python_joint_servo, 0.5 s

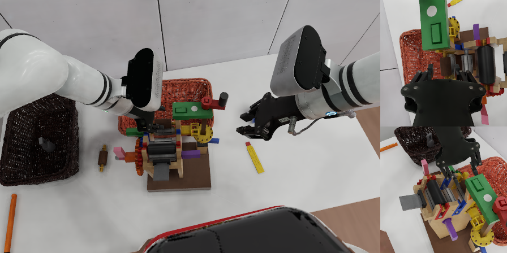R joints 45 77 -78 -118 -93 -106 186, 318 -120 339, 27 46 -85, 86 -51 0, 25. L joints -68 -74 125 77 85 69 -122, 416 49 257, 16 -42 -89, -93 24 -28, 39. Camera 112 38 792, 44 -10 -89, -21 -98 0
right.servo_j([0.779, 1.337, -1.365, -2.062, -1.619, -1.843, 3.252])
right.gripper.move(0.025)
left.servo_j([-1.191, -1.295, 2.189, 1.340, 1.490, 1.207, -2.133])
left.gripper.move(0.039)

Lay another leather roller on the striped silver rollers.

right.gripper.move(0.026)
left.servo_j([-1.297, -1.266, 2.186, 1.087, 1.438, 1.401, -1.628])
